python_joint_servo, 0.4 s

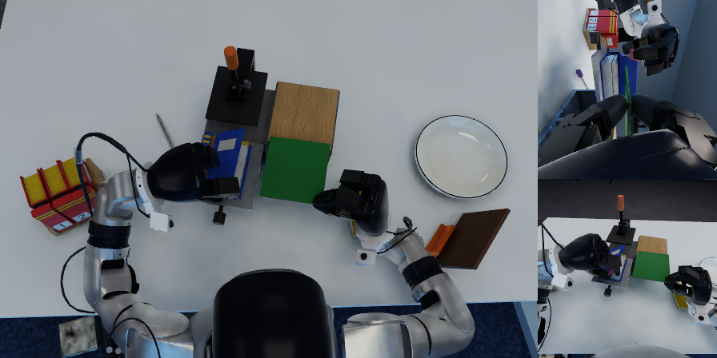R joints -7 -53 28 -3 -35 -46 -71, 232 -84 153, 28 96 -1, 0 1 100, 2, tips -11 81 125, -11 92 123, -49 43 59. L joints -32 39 -6 1 4 -61 -29, 240 63 161, 6 -62 -78, -14 -78 61, 22, tips 6 67 126, 8 97 132, 46 40 57. Camera 1 0 849, 36 -1 -93, -2 -100 0
right.servo_j([-0.116, -0.916, 0.485, -0.057, -0.606, -0.805, -1.243])
right.gripper.move(0.002)
right.move_thumb(-0.011, 0.081, 0.125)
right.move_index(-0.011, 0.092, 0.123)
right.move_middle(-0.049, 0.043, 0.059)
left.servo_j([-0.553, 0.687, -0.113, 0.019, 0.078, -1.070, -0.505])
left.gripper.move(0.022)
left.move_thumb(0.006, 0.067, 0.126)
left.move_index(0.008, 0.097, 0.132)
left.move_middle(0.046, 0.040, 0.057)

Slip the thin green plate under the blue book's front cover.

right.servo_j([-0.178, -0.744, 0.566, -0.076, -0.695, -0.651, -1.172])
right.gripper.move(0.000)
right.move_thumb(-0.011, 0.080, 0.125)
right.move_index(-0.011, 0.093, 0.124)
left.servo_j([-0.553, 0.688, -0.113, 0.019, 0.077, -1.070, -0.505])
left.gripper.move(0.017)
left.move_thumb(0.007, 0.067, 0.126)
